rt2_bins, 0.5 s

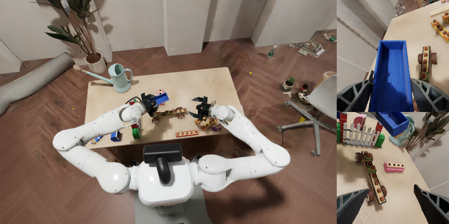R 449 -193 238, 54 62 -57, 83 -29 47, 70. L 486 40 270, 62 -51 -60, -78 -33 -53, 52. Camera -138 -21 1304, 46 -1 -89, -6 -100 -2

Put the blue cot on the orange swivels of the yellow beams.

0 121 156 169 113 95 163 35 109 116 153 139 96 88 222
